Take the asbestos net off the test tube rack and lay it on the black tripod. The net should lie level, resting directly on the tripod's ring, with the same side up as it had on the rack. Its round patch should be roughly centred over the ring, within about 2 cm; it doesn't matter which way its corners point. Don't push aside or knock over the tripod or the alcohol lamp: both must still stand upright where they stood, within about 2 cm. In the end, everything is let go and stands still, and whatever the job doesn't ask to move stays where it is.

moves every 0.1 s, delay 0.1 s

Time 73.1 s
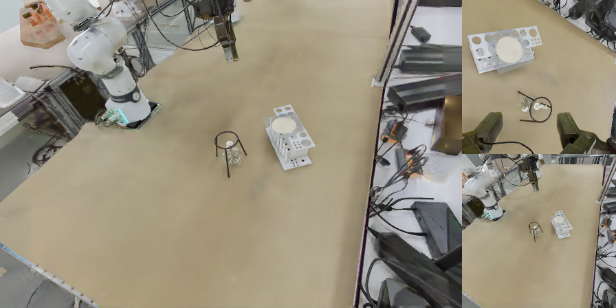C549 R492601423515585449489451414064e368511479

R510537500480489495500
R511535500479489494500
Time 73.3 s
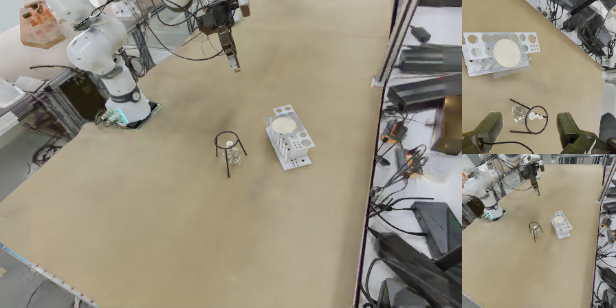C549 R494609423522576439494439421064e370511480

R512533501479489494500
R512532501480489495500
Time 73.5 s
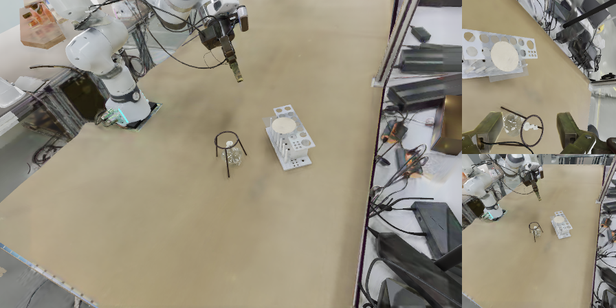C549 R496616423529566431498428431064e374511479

R512530499480489495500
R512529500480489494500
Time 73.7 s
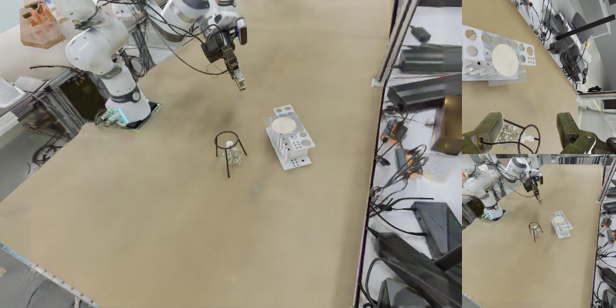C549 R498623423537554425502418442064e381512478

R511528501480489494500
R511526500480489495500
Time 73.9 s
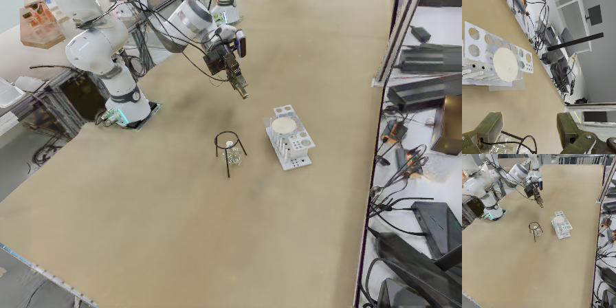C549 R500628423543545422503413452064e387513476

R512525500480489495500
R511523499481489495500
